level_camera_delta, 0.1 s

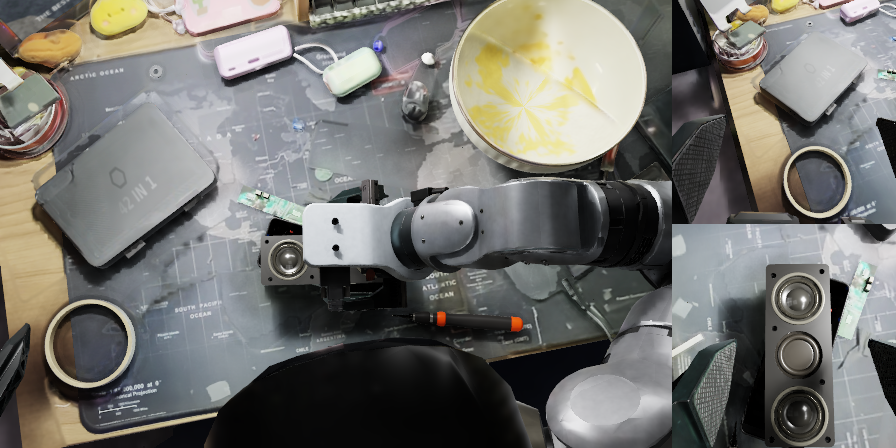R -4 630 69, -62 79 -2, -3 1 100, 74. L -283 538 6, 15 59 79, 98 -1 -18, 82. Camera 719, 0 99 15, 100 0 0

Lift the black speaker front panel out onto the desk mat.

R499527503501499500495 L500500500
